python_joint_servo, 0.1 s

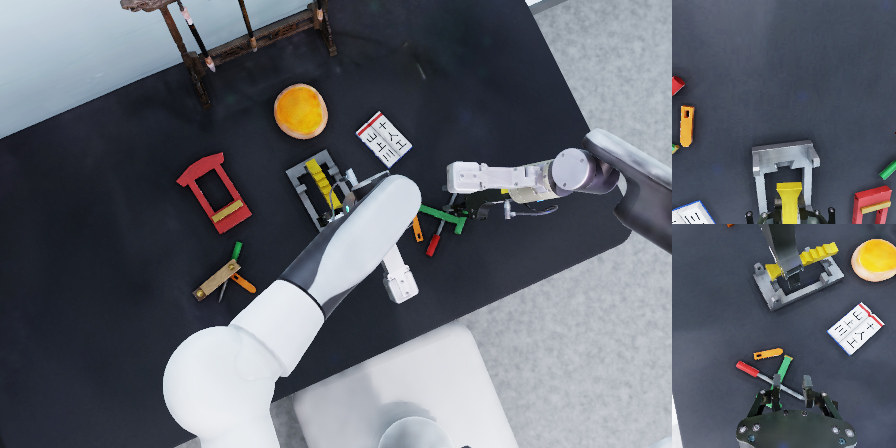R joints 72 65 -93 -93 48 21 40, 439 -186 101, 20 59 -79, 95 -32 0, 27. L joints -86 -4 113 -55 12 -17 -73, 484 1 67, 16 18 -97, -16 97 16, 18. Camera 332 64 1274, 11 -4 -99, -34 -94 0
right.servo_j([1.251, 1.127, -1.617, -1.626, 0.831, 0.365, 0.693])
right.gripper.move(0.027)
left.servo_j([-1.499, -0.073, 1.968, -0.960, 0.210, -0.295, -1.274])
left.gripper.move(0.018)

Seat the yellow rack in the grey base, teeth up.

right.gripper.move(0.028)
left.servo_j([-1.474, -0.092, 1.989, -0.929, 0.230, -0.291, -1.260])
left.gripper.move(0.000)
